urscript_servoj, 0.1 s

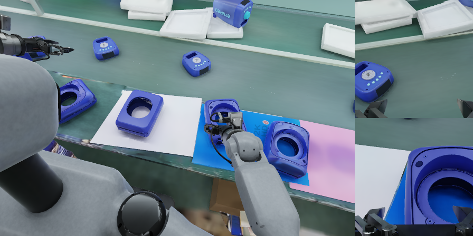R joints -163 14 123 123 88 -36 1, 450 -351 124, 66 24 -71, 33 -94 -1, 88. L joints 51 31 -24 -115 -123 26 -4, 541 333 325, 80 -20 -57, -25 -97 0, 88. Camera -21 -282 860, 52 12 -84, 24 -97 1
servoj([-2.8522, 0.2376, 2.1473, 2.1530, 1.5335, -0.6293, 0.0107]) # right
rq_move(0) # right
servoj([0.8983, 0.5417, -0.4209, -2.0067, -2.1483, 0.4470, -0.0736]) # left
rq_move(0) # left

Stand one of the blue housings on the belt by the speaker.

servoj([-2.8659, 0.1793, 2.1240, 2.1249, 1.5377, -0.5992, 0.0521]) # right
